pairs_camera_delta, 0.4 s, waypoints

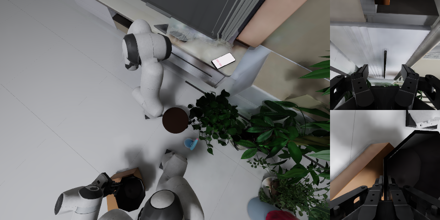R -314 517 696, 40 38 83, 81 28 -51, 7. L -12 -470 856, 100 -5 4, 2 -28 -96, 60. Camera 825, 1 -23 -97

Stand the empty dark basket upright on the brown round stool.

R: position x=-1 y=+7 z=+3 rotation rx=-0.7 ry=-0.6 rz=-0.1 grip=-7 | L: position x=-9 y=+0 z=-1 rotation rx=+1.2 ry=-0.3 rz=+0.0 grip=+25
